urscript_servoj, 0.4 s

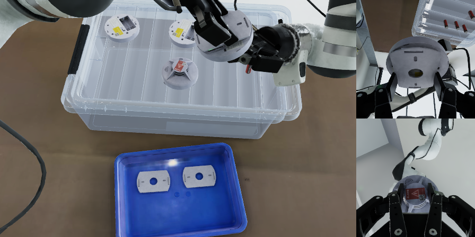R joints 14 13 -2 -113 101 57 69, 411 -37 452, -52 73 45, -78 -62 11, 45. L joints 13 -20 -43 -96 -42 107 -130, 408 -33 509, 14 -58 -80, 97 25 0, 60. Camera 1 13 910, 50 4 -87, 7 -100 -1
servoj([0.2439, 0.2252, -0.0318, -1.9801, 1.7597, 0.9919, 1.1991]) # right
rq_move(124) # right
servoj([0.2189, -0.3508, -0.7546, -1.6801, -0.7301, 1.8674, -2.2699]) # left
rq_move(80) # left

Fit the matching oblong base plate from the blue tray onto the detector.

servoj([0.2430, 0.2257, -0.0309, -1.9792, 1.7585, 0.9907, 1.1982]) # right
rq_move(239) # right
servoj([0.2103, -0.3587, -0.7531, -1.7043, -0.7339, 1.8978, -2.2596]) # left
rq_move(196) # left
